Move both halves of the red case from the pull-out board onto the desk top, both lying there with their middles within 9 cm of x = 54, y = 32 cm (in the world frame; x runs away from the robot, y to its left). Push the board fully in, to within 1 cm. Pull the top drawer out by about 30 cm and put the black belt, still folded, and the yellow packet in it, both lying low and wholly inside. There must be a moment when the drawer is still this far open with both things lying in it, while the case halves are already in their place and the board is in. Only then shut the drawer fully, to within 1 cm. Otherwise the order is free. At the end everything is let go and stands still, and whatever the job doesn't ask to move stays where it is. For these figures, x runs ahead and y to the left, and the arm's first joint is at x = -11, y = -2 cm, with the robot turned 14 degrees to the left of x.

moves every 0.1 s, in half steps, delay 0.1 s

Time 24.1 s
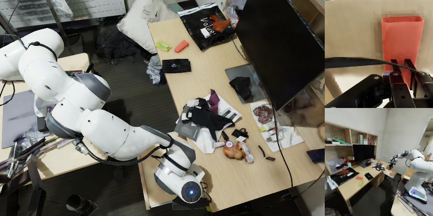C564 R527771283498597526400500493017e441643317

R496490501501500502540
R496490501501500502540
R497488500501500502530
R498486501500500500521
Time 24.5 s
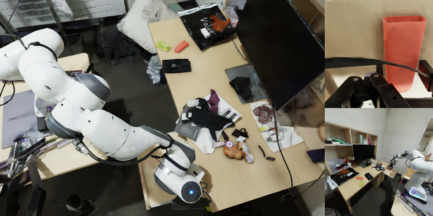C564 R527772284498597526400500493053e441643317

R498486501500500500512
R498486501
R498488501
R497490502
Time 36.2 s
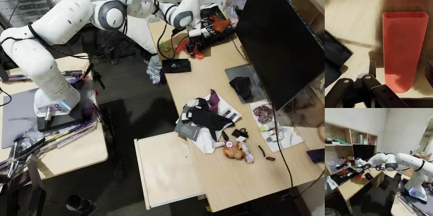C564 R555755469519597483565500576063e444650426

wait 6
R494482502
R487460506
R461442480508510507500
R431430452517522512500
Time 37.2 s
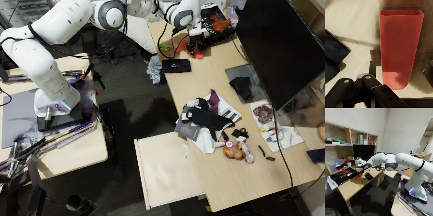C564 R556752470520597483566500575063e444647426

R407434416528536519500
R387444391534546524500
R369460371540550527500
R359476359542552530500
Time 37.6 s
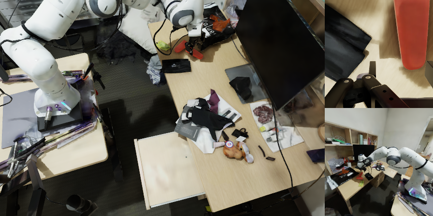C564 R551743460511599492578496563063e442630424

R361482358544552529500
R367478363544552526500
R374474365539548520500
R380472366534544517500
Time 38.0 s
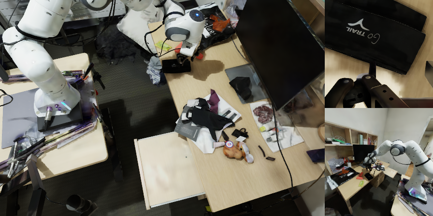C564 R536743438496599512592499539063e442611414

R381476360523530510500
R381478354512516503500
R383484350506508498500
R385486349503506498500
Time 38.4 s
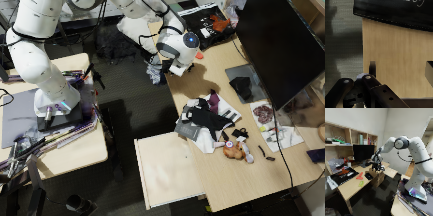C564 R523742416492597524596502526063e441599401

R387490349
R392490346
R397494342
R400496339
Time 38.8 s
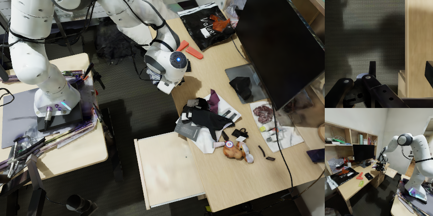C564 R510742393491596525597502526063e438592391

R403500340499504496500
R404502341498504494500
R408506343498504494500
R411510343496504495500
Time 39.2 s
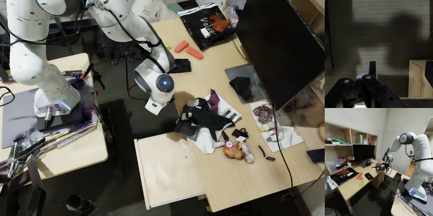C564 R497744368491596526597502526063e437589381

R412514342
R415518342
R418528343498502497479
R420538342496502498479
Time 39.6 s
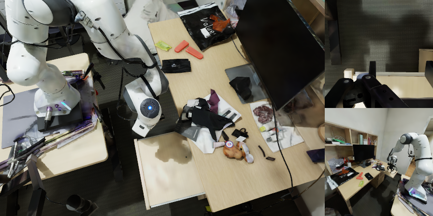C564 R486746344492596526597501525061e438589371

R422550342496502498460
R427558341497502500460
R437572341497502500460
R442582341497502500469
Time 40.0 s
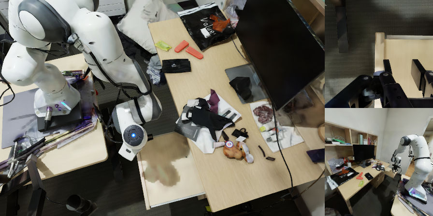C564 R474752321493596526597500526026e441593360

R453594358498502501479
R464602375498502501488
R479594409
R491582438
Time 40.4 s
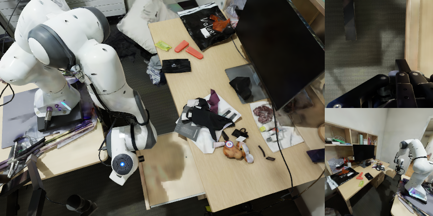C564 R466763300494597525597500525000e445603348

R500556464
R503532482
R504514492
R502504496
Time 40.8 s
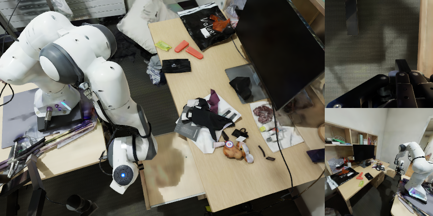C564 R466771294493596525597501526000e449612342

R498502497
R495502497
R495502497
R493502498
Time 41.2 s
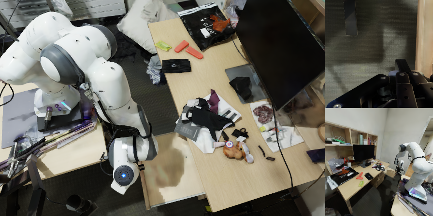C564 R466771294493597525597500525000e449612342

R494502499
hold
hold
hold
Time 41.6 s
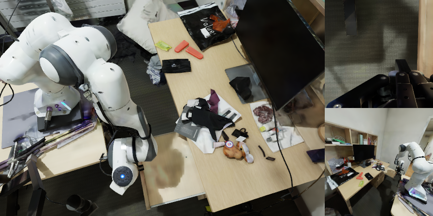C564 R466771294494596526597500525000e449612342

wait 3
R503520500
R508540501
R521548504
R534550501
R547538498499500498500
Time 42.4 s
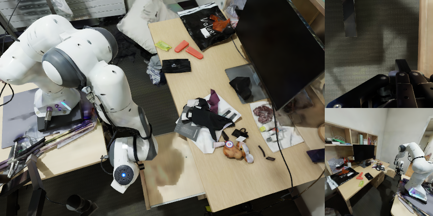C564 R466775296493596526597500525000e450614341

R554526498
R574516503499502493500
R592510509501504489500
R620508519502504483500
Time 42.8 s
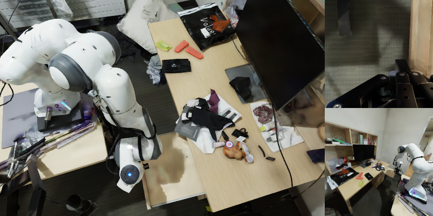C564 R472778297495596526596498526000e451618341

R642506525504506479500
R655508527504506476500
R659508529504504476500
R659508529504504476500
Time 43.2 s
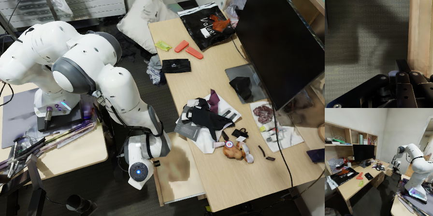C564 R492779302506596528596486526000e452621341

R656508529504504476500
R653508529506504475500
R652508527506504475500
R633506522507504467500
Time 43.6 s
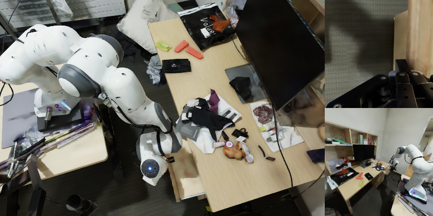C564 R509779306516594529594476525000e453624340

R615506519506504459500
R563510506509504450519
R519512495508504443519
R490516487510504438533
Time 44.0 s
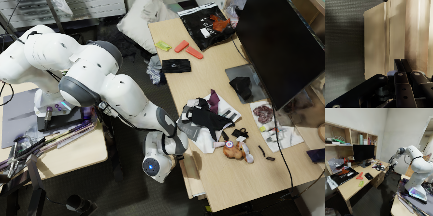C564 R523780310539587532586454521012e450629332

R475518484509504437523
R478522489509504437529
R487526500510504436520
R499530508510504436526
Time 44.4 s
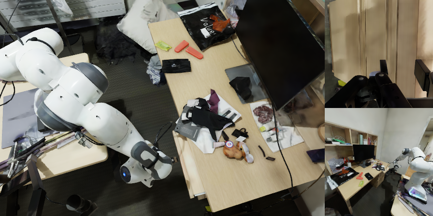C564 R519782307562571533571431517044e440633317

R506534511510504436516
R519536511510506436528
R530538509510508436520
R533538507511510443520
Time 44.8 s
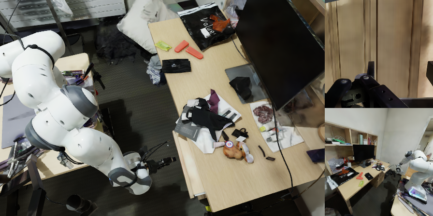C564 R518785308582546535546412511071e429645307

R533538507509508450511
R533532507505506465510
R536524510504502476500
R540516512503500488500
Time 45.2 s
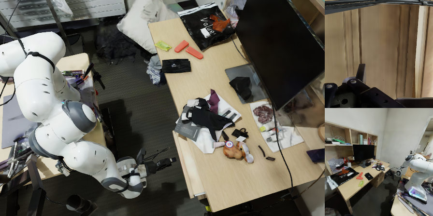C564 R522789308591525532525403506087e424661304

R542510515502498493500e532530528
R546508519e542520533
R548510525
R556512532502494499500
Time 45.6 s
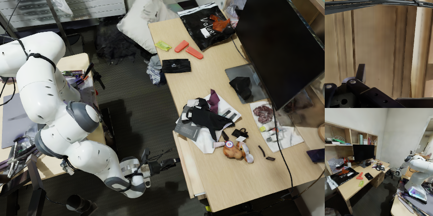C564 R528789308593522529521402505088e426665306

R567514536503494500500
R576514537504494502500
R580516539504494502500
R577516539505494503500
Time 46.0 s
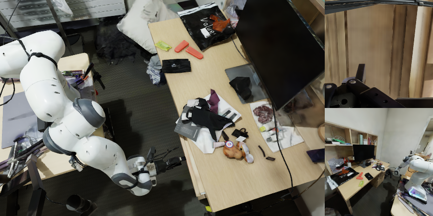C564 R537789310593521530519402507088e431667310

R571518535505496503500e551534557
R559520532505496503500e546530555
R548520528505496503500
R541520526505494503500
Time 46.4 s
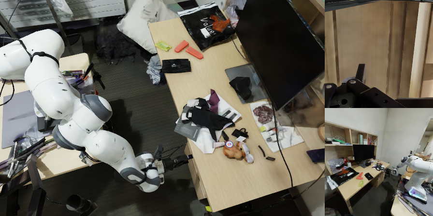C564 R546788313593520529519402507088e435669315

R536518525505494503500
R536518525505494503500
R536518525505496503500
R538518526505496506500e532524546
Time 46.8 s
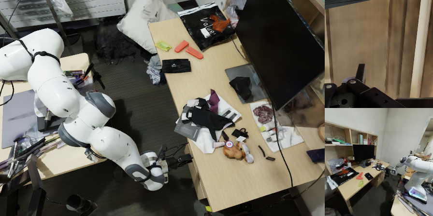C564 R551788314593520530518402507088e438671318

R538518526505496506500e531524549
R530518525505494506500
R522516524504494505500
R512516521504494505500
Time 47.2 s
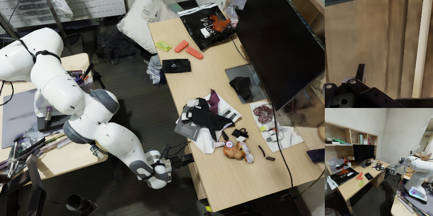C564 R555789315593520530519402506088e441673322

R505516519504494505500
R504516517504494505500
R502516519504494505500
R502514519505496503500
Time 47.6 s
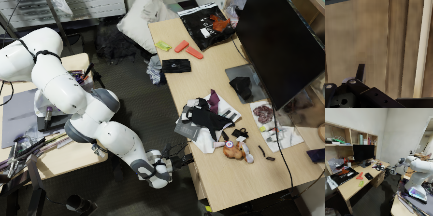C564 R556789315593521530520402506088e441674323

R502510516
R502506512
R501502504
hold
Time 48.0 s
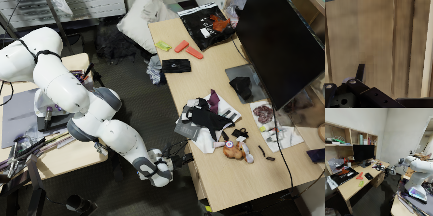C564 R556791317592522532521402505088e442675325

R499496498
R499496498
R499496498
R499496498
R499496498
R499496498
R499496498
hold
